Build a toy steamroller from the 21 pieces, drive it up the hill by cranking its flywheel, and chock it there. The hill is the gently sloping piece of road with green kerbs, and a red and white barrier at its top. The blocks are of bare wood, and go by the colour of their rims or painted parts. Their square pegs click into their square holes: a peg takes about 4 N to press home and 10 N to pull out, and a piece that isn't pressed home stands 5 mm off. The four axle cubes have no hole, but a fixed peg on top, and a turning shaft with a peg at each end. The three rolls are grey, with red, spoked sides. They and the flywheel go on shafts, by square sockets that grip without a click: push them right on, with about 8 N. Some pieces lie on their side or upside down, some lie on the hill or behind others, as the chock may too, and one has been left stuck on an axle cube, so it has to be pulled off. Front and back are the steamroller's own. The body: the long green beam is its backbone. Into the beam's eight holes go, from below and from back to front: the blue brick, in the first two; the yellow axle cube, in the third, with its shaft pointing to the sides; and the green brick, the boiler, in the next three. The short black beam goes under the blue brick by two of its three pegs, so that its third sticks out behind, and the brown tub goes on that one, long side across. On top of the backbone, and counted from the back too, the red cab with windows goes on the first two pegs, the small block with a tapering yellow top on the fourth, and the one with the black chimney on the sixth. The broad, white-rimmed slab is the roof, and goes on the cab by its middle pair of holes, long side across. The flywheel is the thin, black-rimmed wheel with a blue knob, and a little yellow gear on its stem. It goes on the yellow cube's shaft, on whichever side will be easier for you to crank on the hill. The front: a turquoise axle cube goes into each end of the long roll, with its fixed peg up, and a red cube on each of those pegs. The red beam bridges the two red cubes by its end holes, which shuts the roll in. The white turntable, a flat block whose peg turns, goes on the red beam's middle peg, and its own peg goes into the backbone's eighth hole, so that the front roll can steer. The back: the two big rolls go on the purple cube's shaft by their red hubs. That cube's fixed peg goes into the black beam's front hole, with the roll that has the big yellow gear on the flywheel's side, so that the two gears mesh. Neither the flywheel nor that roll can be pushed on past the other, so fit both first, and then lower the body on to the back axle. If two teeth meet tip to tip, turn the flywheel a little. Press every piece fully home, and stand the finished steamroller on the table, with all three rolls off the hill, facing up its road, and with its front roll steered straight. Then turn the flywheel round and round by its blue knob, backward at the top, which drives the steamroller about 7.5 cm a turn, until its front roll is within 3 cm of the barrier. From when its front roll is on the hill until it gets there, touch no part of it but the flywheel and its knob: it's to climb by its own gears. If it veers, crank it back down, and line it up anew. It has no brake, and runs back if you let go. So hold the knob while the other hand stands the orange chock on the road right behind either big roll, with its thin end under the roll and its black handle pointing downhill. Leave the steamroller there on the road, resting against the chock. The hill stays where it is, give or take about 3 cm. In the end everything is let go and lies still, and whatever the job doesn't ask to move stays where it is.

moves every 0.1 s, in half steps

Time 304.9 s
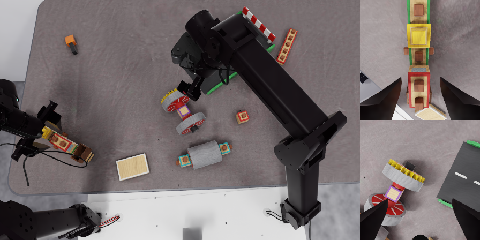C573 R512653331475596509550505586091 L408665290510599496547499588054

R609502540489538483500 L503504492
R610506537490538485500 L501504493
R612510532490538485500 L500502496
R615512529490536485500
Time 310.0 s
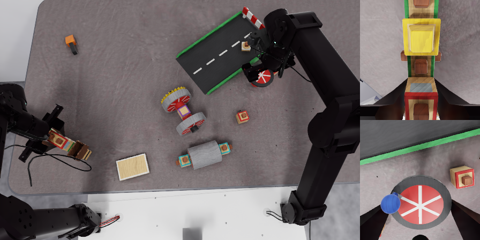C573 R567671345499600504592500539084 L410670289509599494547501588031

R439416488510510520490 L545426495496520528490
R411426482512514530490 L562446492497528540490
R394430483515516537490 L555460493502528549490
R396438482515518542490 L552470494513528553490
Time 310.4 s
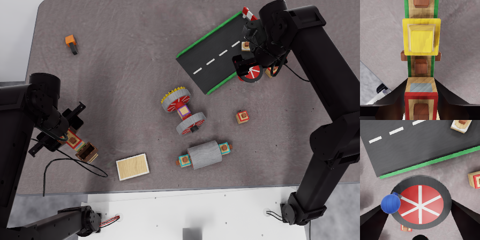C573 R552660343483598512594512533084 L423661289485599495563513576031

R397440481515516542490 L547470498519526553490
R400438476513514542490 L545466503530526548490
R400436472510512546490 L544462508538524545490
R401434463506510547490 L544456508546524540490
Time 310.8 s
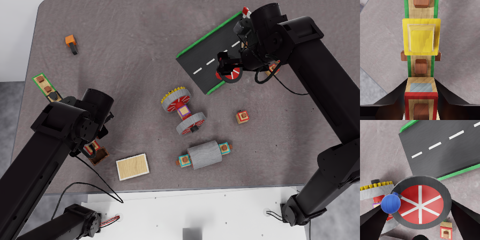C573 R534651338460589521590534526084 L435656288461591517574519565031

R403430457504506548490 L544454508551524535490
R409428451502504547490 L543448506556524527490
R414426447499502546490 L546444507558524520490
R419426438497498545490 L546440503561524512490
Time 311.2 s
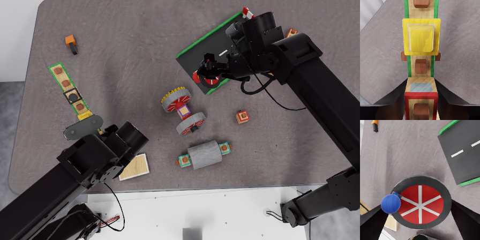C573 R518641329439576521579557524084 L447650287458576550584511554031

R423426432495496545490 L549440499561524507490
R429424425493494546490 L549438493562524499490
R433422421492490544490 L548434491562524492490
R442422416489486543490 L546432486559524487490
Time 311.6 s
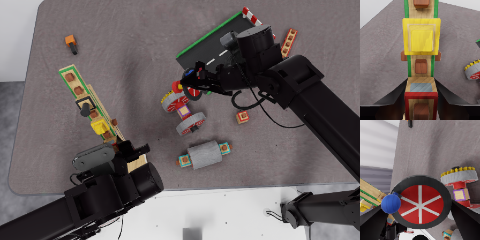C573 R506631315420559514561576522084 L458642284474557578593492537031

R449424411489484541490 L546430481560526482490
R459426404485482538490 L541434479553524481490
R464426400485480538490 L537436480547520479490
R467434403486480534490 L533446491536512483490
